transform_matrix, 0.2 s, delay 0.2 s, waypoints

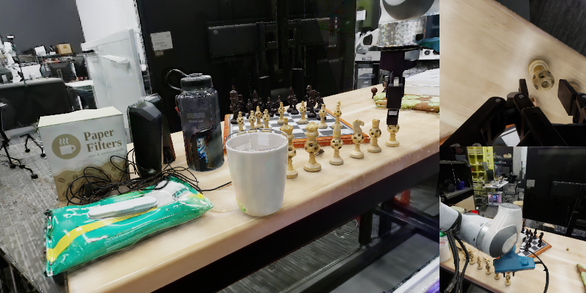R 300 -104 68, 0 -1 -100, -49 87 -1, 40. Camera -72 584 266, 83 -46 -33, -51 -85 -9
matrix: -0.874 -0.487 -0.004 0.300 -0.487 0.874 -0.010 -0.104 0.009 -0.007 -1.000 0.068; gripper: 0.040

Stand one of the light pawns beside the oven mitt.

matrix: -0.961 -0.275 -0.003 0.364 -0.275 0.961 0.002 -0.092 0.002 0.002 -1.000 0.111; gripper: 0.039
